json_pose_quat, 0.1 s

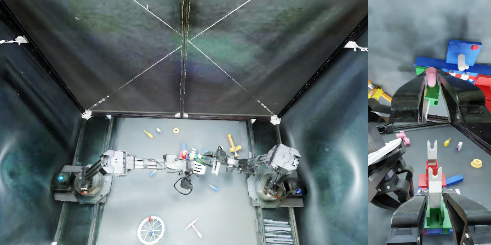R 143 -110 96, 26 93 -27, 96 -27 0, 16. L 104 -90 48, 18 -31 -93, 27 93 -26, 12. Camera -202 5 1269, 43 -2 -90, 2 -100 3
{"right": {"position": [0.143, -0.110, 0.096], "rotation": [0.366, -0.634, -0.482, -0.481], "gripper": 0.016}, "left": {"position": [0.104, -0.090, 0.048], "rotation": [0.110, 0.120, 0.976, -0.147], "gripper": 0.012}}

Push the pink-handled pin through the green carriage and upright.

{"right": {"position": [0.143, -0.110, 0.097], "gripper": 0.000}, "left": {"position": [0.108, -0.091, 0.048], "rotation": [0.110, 0.118, 0.976, -0.149], "gripper": 0.000}}
